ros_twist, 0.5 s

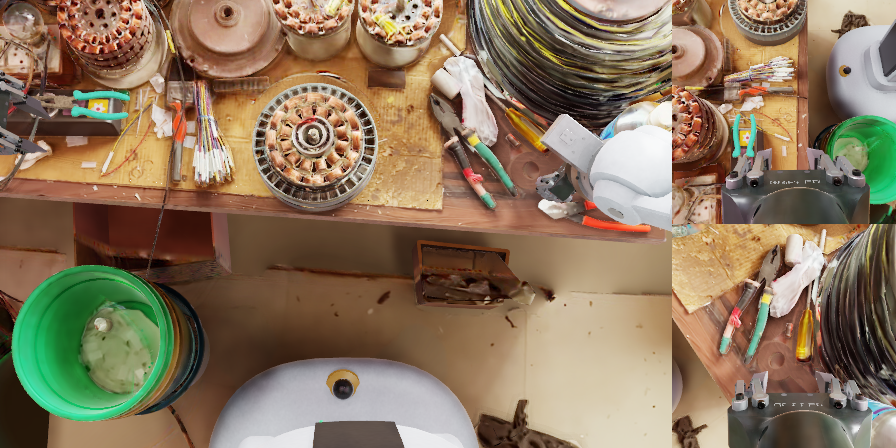R 432 -298 488, 32 2 -95, 75 -62 24, 59. L 453 386 597, -1 -31 -95, -100 5 0, 44. Camera 142 16 1583, 19 0 -98, -2 -100 0

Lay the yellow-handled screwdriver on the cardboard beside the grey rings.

right_twist: {linear: {x: 0.041, y: 0.005, z: -0.006}, angular: {x: 0.03, y: 0.03, z: -0.12}}
right_gripper: {position: 0.060}
left_twist: {linear: {x: 0.000, y: 0.000, z: 0.000}, angular: {x: 0.00, y: 0.00, z: 0.00}}
left_gripper: {position: 0.045}
